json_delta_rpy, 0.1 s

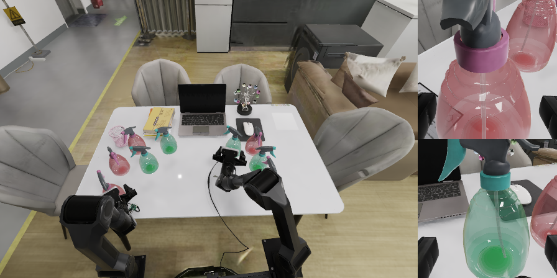R 472 -142 89, 94 -26 -22, -27 -96 -2, 89. L 280 395 70, 76 53 -38, 56 -83 -4, 89. Camera -115 0 864, 66 -3 -75, -5 -100 0

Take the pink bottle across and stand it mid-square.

{"right": {"position": {"x": 0.6, "y": 0.6, "z": 0.0}, "grip": 1.00}, "left": {"position": {"x": 0.6, "y": 0.0, "z": 0.2}, "rotation": {"roll": 0.1, "pitch": -0.1, "yaw": -0.1}, "grip": 0.95}}
